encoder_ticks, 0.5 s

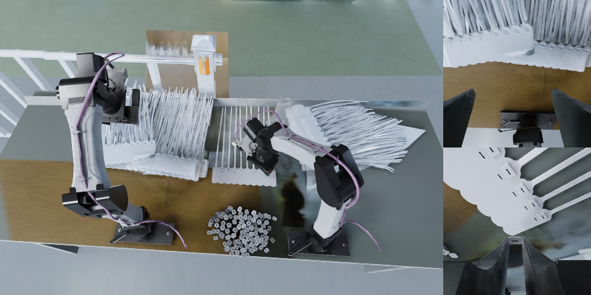R joints 38 106 75 -57 0 -18, 248 -131 56, 2 1 -100, 83 -55 1, 15. L joints 12 85 112 -88 4 9, 273 359 317, 48 2 -87, 3 -100 -1, 87. Camera -173 29 969, 49 2 -87, 6 -100 1
2479,3254,2897,1396,2050,1838,15,2180,3015,3317,1051,2098,2152,87

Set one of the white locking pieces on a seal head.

2451,3327,2946,1432,2045,1816,0,2180,3015,3317,1051,2098,2152,87
